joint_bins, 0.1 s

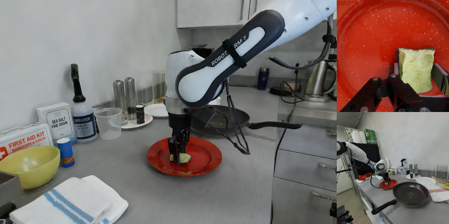R joints 17 39 -14 -95 11 133 -4, 683 63 20, 0 1 -100, -5 100 1, 47. Camera 422 594 387, 47 -82 -33, -87 -49 -2

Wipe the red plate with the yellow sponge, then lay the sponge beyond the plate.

125 128 128 128 128 128 126 23
